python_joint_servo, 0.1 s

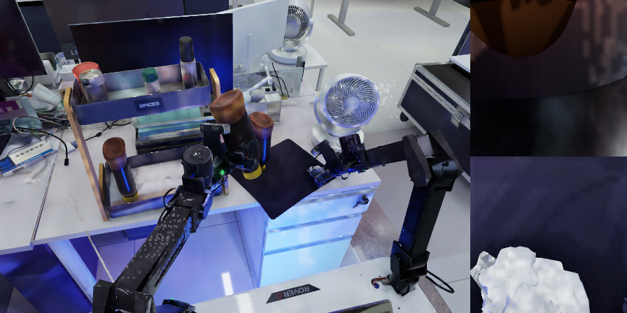R joints -1 102 53 0 -18 -20, 427 -248 23, 58 31 -75, 46 -89 -1, 88. L joints -30 62 49 14 17 -19, 309 72 329, 69 -73 -1, -68 -65 35, 56. Camera -286 236 867, 71 -17 -69, -24 -97 0
right.servo_j([-0.017, 1.786, 0.923, -0.007, -0.322, -0.349])
right.gripper.move(0.088)
left.servo_j([-0.520, 1.083, 0.851, 0.251, 0.290, -0.329])
left.gripper.move(0.056)

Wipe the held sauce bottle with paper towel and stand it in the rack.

right.servo_j([-0.010, 1.807, 0.934, 0.014, -0.317, -0.339])
left.gripper.move(0.016)
